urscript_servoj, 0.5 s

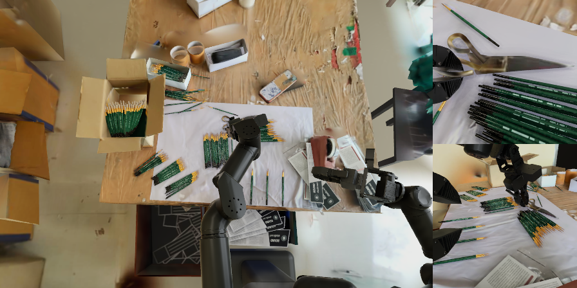R joints -27 -62 24 -105 -163 46 -40, 445 -147 173, 30 81 -50, -18 -47 -87, 35. L joints -90 4 -113 -38 36 49 -41, 682 170 17, 34 14 -93, -87 -32 -36, 8. Camera 267 240 1149, 29 0 -96, 0 -100 0
servoj([-0.4773, -1.0741, 0.4198, -1.8286, -2.8468, 0.7954, -0.6910]) # right
rq_move(162) # right
servoj([-1.5698, 0.0728, -1.9796, -0.6601, 0.6329, 0.8636, -0.7178]) # left
rq_move(233) # left

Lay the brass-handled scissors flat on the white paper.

rq_move(159) # right
servoj([-1.6511, 0.2921, -1.8082, -1.2284, 0.6178, 1.1858, -0.6076]) # left
rq_move(255) # left
